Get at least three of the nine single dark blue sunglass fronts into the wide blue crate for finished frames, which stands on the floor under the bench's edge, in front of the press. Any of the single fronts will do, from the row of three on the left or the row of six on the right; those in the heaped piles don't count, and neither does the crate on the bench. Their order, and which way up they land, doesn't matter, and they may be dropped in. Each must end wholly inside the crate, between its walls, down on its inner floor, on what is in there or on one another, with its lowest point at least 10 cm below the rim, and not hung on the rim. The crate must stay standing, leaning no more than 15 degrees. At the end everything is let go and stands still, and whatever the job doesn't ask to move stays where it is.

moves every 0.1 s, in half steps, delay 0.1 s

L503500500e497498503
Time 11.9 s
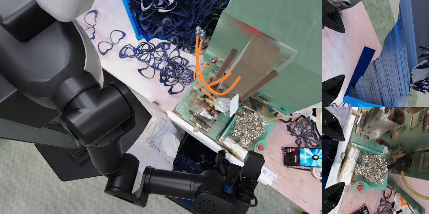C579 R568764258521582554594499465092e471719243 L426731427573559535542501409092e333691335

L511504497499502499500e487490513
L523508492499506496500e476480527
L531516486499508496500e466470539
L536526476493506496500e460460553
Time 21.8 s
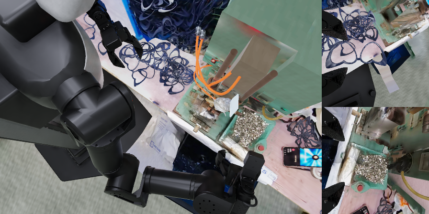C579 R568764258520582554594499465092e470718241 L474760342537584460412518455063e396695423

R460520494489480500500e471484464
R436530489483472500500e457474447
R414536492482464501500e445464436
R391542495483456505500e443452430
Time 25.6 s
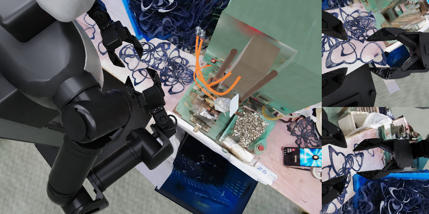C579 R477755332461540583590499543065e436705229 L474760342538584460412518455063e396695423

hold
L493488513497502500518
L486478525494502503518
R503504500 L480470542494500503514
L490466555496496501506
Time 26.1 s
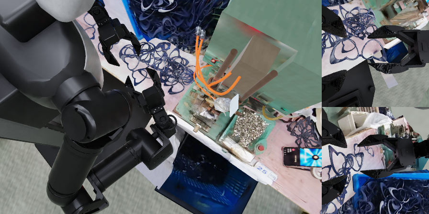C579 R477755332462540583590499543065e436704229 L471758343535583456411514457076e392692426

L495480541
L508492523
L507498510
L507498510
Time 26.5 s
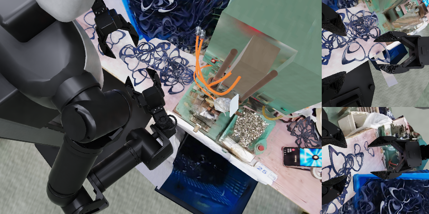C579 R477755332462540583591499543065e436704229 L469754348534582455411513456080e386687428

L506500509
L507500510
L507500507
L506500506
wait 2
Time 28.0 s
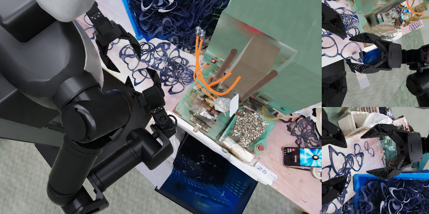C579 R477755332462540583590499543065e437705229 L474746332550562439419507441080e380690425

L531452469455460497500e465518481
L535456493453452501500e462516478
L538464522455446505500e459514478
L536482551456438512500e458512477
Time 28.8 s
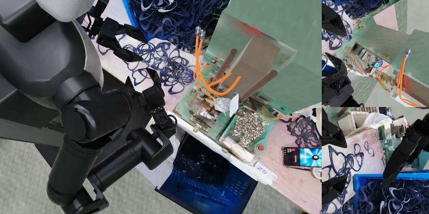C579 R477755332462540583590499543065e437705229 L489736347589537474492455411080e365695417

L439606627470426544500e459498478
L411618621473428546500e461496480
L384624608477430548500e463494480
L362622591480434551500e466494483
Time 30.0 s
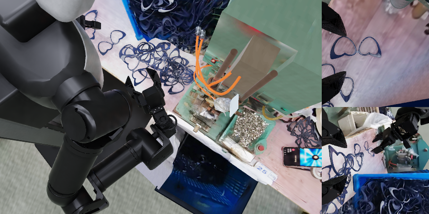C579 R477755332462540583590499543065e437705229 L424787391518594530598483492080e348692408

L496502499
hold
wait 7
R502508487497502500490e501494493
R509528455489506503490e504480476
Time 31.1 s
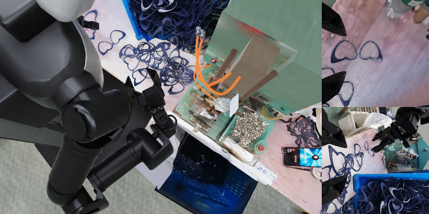C579 R477756332462541583591499542065e437703227 L423788391516594529599485493080e348692408

R521554407476512510490e508460453
R534574357465518512490e515440435
R546580312456522509490e522418420
R557576276449524508490e533396414
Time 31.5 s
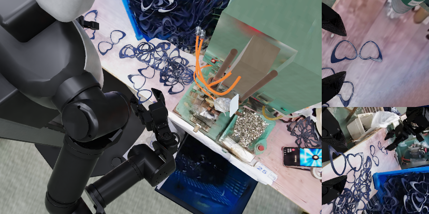C579 R484769307468556577595513530065e441692217 L423788391516594529599485493080e348692408

R572560250443526505490e549382416
R590536241441526502490e564372426
R607508246442522498490e581370440
R627484269446516491490e595374457
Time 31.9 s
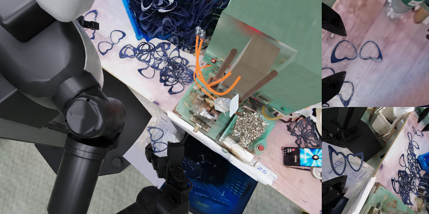C579 R503777257480582554598521504065e453669203 L423788391516594529599485493080e348692408

R641466303451512487490e605384476
R649458349455510485490e612398494
R647460395463506486490e614418508
R638468441475502486490e609440519
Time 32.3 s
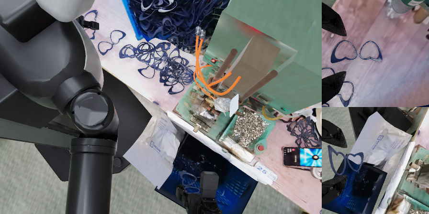C579 R533770225493596527599510491065e474650199 L423788391516594529599485493080e348692408

R623480471480502488490e599460526
R600490494485502490490e583476528
R578498511490500493490e566488525
R552504513494500494490e548494520
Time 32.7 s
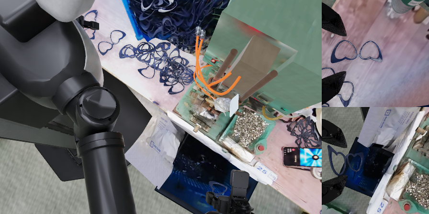C579 R554767223501598518599501489065e491643203 L423788391516594529599485493080e348692408

R531504509e530498513
R508502500e511498506
hold
hold
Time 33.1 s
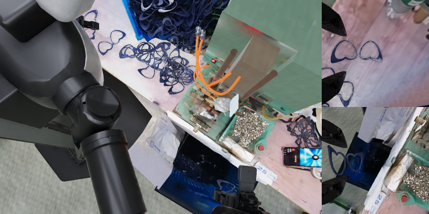C579 R559768224503599516599499489065e497643206 L423788391516594529599485493080e348692408

hold
hold
R499498501500500500527
R499494501500500500527
R500494500500500500523
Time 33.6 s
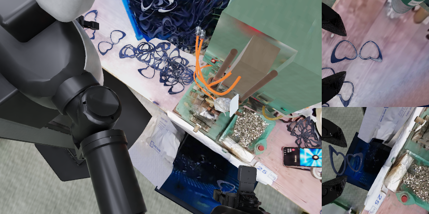C579 R559768224503599516599499489074e497642206 L423788391516594529599485493080e348692408

R499498499500500500511
hold
hold
hold
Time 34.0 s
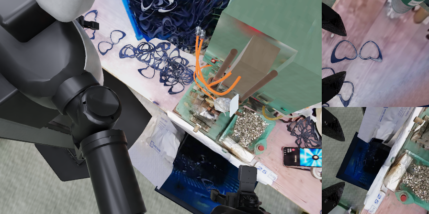C579 R559767224503599516599499489092e496642206 L423788391516594529599485493080e348692408

hold
hold
hold
L500518500e501508493
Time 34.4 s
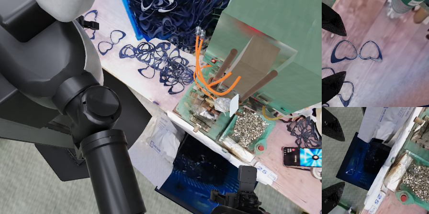C579 R559767224503599516599499489092e496642206 L423788391516594529599485493080e348693408

L500550500e507522485
L496558501e509526483
L497530503e504514490
L497508500
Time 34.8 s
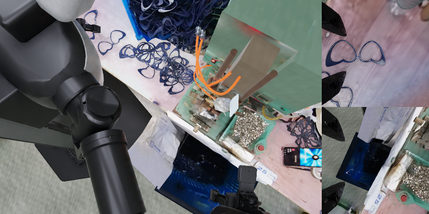C579 R559767224503599516599499489092e496642206 L422796391517594529599485493080e349695406

hold
hold
hold
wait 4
L501500501500498500470
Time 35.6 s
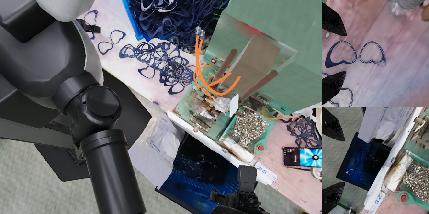C579 R559767224503599516599499489092e496642206 L422797391516594529599485493080e349695405

L500500500500498500470
L500500500500500500476
L500500500500500500487
L500500500500500500487
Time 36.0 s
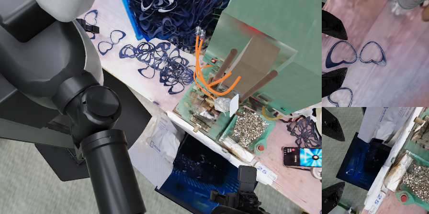C579 R559767224503599516599499489092e496642206 L423796391517594529599485494064e349695406

L500500500500500500487
L497480500500502500490
L494460500500504500490
L483446503500520500490
L470444504500536500490
L458444505501540501490
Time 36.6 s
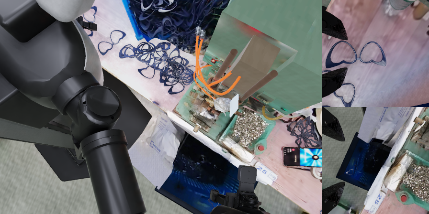C579 R559767224503599516599499489092e496642206 L421787392522594527597484480064e346684412

L455444502500540503490
L456442504500540503490
L455442505500538503490
L470466501500522503490
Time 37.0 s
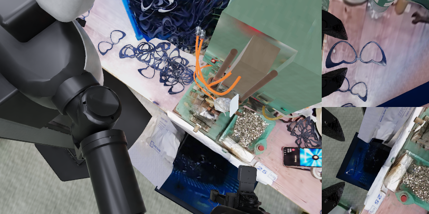C579 R559767224503599516599499489092e496642206 L414777393528594521589484457064e345665419

L484490498500506503490
L494500494
L496500496
L496500496
L497500494
L499500496
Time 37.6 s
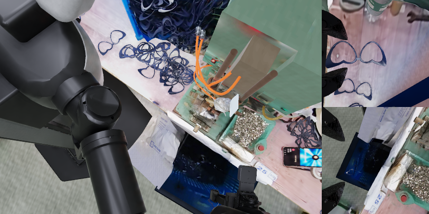C579 R559767224503599516599499489092e496642206 L411774393528594520586485451064e345657421

hold
hold
L506500494499502499490e500500500
L528496483497508491490e499508499
L560490467496518484490e500518497
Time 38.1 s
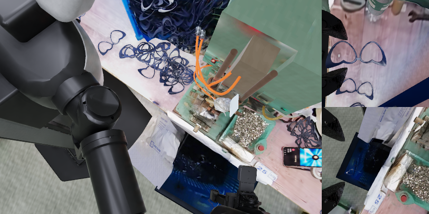C579 R559767224503599516599499489092e496642206 L413774391530594518584483449064e345658421

L585486450495526477490e499530496
L608476436493532467490e501538496
L624464423493540462490e507546496
L627456409495548460490e514552497
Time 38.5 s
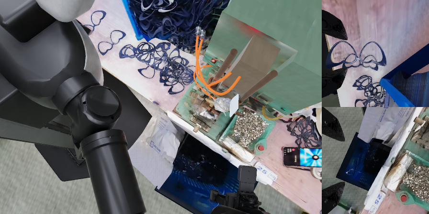C579 R559767224503599516599499489092e496642206 L433769377551586503564464432064e346665420

L623446394498554460490e521558499
L610442384499560459490e531562500
L599440378502564459490e540562503
L579446383507568462490e549562505
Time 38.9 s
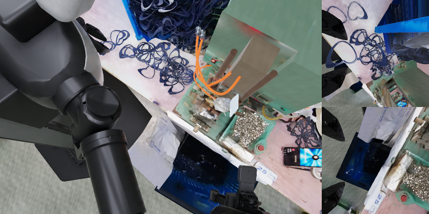C579 R559767224503599516599499489092e496642206 L455758353569568475517451414064e352676421

L563454387513570465490e561560508
L546468404520568466490e571554512
L532482418524568471490e578544513
L519500439531566478490e583536514
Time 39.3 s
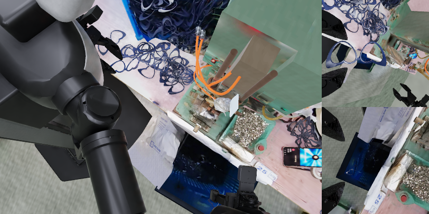C579 R559767224503599516599499489092e496642206 L463752331562558448461465415064e365687422

L520510466536560479490e589526514
L520516489538554482490e590516515
L521524510541548488490e589508514
L527522527541540490490e586502511
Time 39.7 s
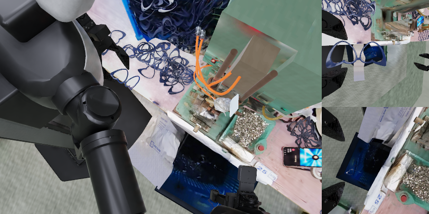C579 R559767224503599516599499489092e496642206 L465756327548566442429490430064e380691425

L534520540540532492490e579494509
L532514544535526493490e572488508
L532508544531520495490e561486505
L526506541527516496490e551488503
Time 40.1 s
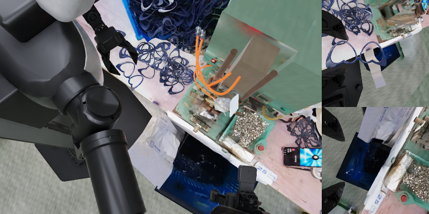C579 R559767224503599516599499489092e496642206 L470760336539579453415511448064e395690426

L522502531520510497490e538490502
L514500517511504500490e523494500
L508498506e510498499
L504496501
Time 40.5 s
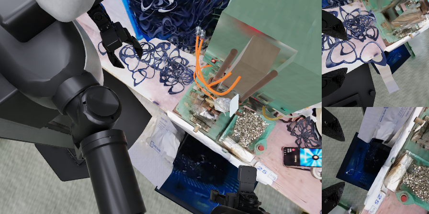C579 R559767224503599516599499489092e496642206 L473761341537584460412517455064e401688427

L506496503
L507496501
L507496501
L507496501
L504498501
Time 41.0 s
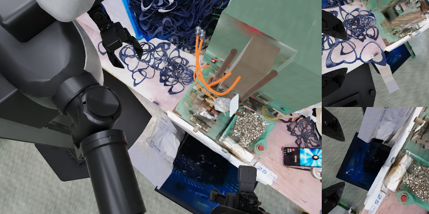C579 R559767224503599516599499489092e496642205 L474761341537584460413517455064e402689427

hold
R494498497e496500499
R479496490500500503500e482500493
R459494484504498504500e462502484
R437494484508498506500e441506477
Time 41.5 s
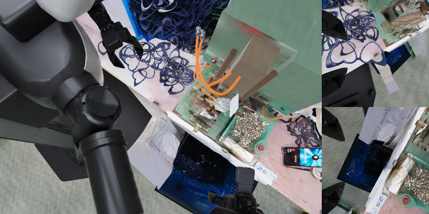C579 R555767222501599517600501490092e491643204 L474761341537584460413517455064e402689427

R410500491511500509500e420516472
R385512512517498511500e403532472
R369524544525496512500e391552478
R356536582532494513500e384572488
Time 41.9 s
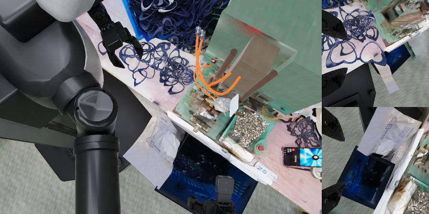C579 R531768223492596527599510493092e473649200 L474761341537584460413517455064e402688427

R350544630541492513500e381594502
R355540678549488513500e387614519
R369528721555482510500e398630539
R389508752559478503500e409636559
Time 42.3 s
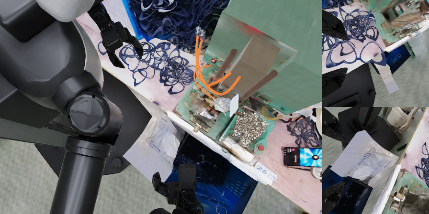C579 R500776254479582554598520508092e451669203 L474761341537584460413517455064e402688427

R407480768559476498500e426634576
R425454764558474493500e443626587
R442430747557474489500e460614593
R455420715551476486500e475596592
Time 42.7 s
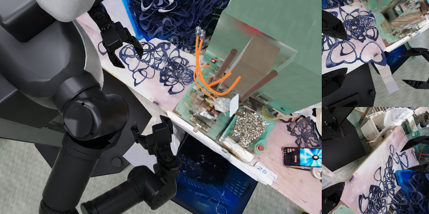C579 R484771299469559574595511530092e438690216 L474761341537584460413517455064e402688427

R467420672543478486500e486576580
R479432624531484489500e495554564
R491456573518492493500e498532538
R497482531507496496500e500514517
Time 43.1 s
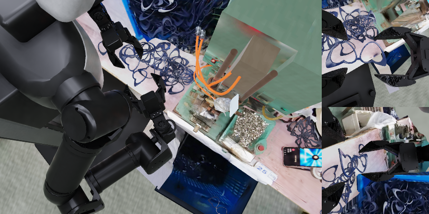C579 R477757330463541583590494543092e434704230 L474761341537584460413517455064e402688427

R500496508
hold
hold
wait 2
R501500501500500500460
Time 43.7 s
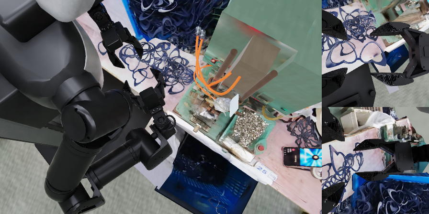C579 R477756332462540583589492544092e434706232 L474761341537584460413517455064e402688427

R500500500500500500460
R500500500500500500463
R500500500500500500480
R501500499500500500485
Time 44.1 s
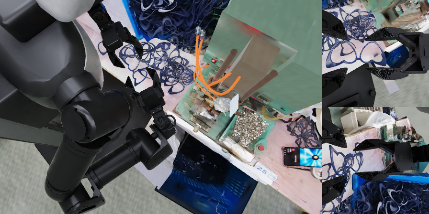C579 R477756333462540583589492544065e434706232 L474761341537584460413517455064e401688427

R501500499500500500485
R500500500500500500485
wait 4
L493488513499500499517
L486478528499500499517
R503504497 L478472541500500500513
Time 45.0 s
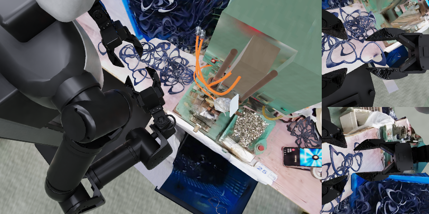C579 R476755333462540583589492544065e434706232 L473758344538583459413517455074e399686428

L478470544501500501506
L488482528
L500492511
hold
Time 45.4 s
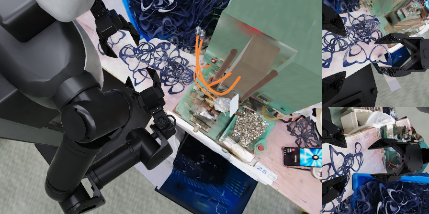C579 R477756333462540583589492544065e435706232 L470755349537584460413517455080e393681431

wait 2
L499500496497500500500e494500500
L497500480490496498500e490502498
L498502463482490498500e484508496
L493504448473484501500e479516493
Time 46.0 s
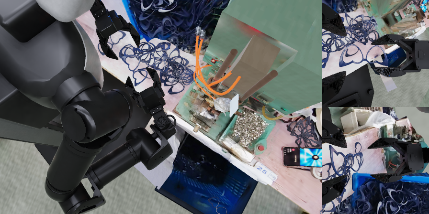C579 R477756333462540583589492544065e435706232 L471753346540581456414516452080e392681431

L493502442467476501500e472520491
L499498445462466501500e466520488
L503500458459454507500e462520487
L507506482459444512500e461522485
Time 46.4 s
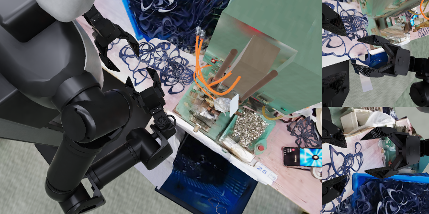C579 R477756333462540583589492544065e435706232 L473751334554566447430499429080e385685429

L511518509462434518500e456520484
L505540542467426524500e455518483
L489562569474420531500e455514483
L462588590481418541500e455512483
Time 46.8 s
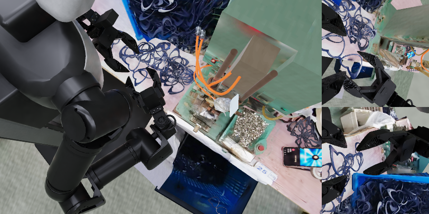C579 R477756333462540583589492544065e435706232 L477755343570563466479472406080e377688426

L433604600487420547500e458510483
L406612601492424549500e459506484
R499496501 L380616595497432554500e463504486
R499496501 L366604578500442551500e468502487
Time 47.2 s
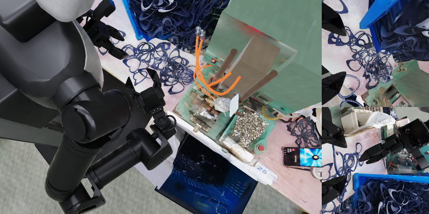C579 R477756332462540583589493544065e435706232 L465773362559580495535468412081e370689423

L379578560502454542500e475500488
L398558536503466534500e480502491
L433534518501482521500e489500494
L467516501498494510500e494498497
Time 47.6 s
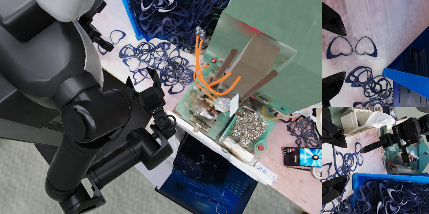C579 R477755332462540583589492544065e435706232 L444787374535593511567483428081e365690421

L487506498
L492504497
L493504499
L493504499
L494504497
L494502497
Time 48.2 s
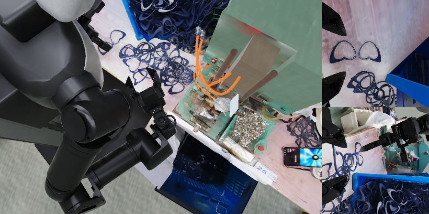C579 R477755332462540583589492544065e435706232 L441788374532594511569484429081e365690421

hold
hold
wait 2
R503510489496502501490e500496494
R512532452486508506490e503480475
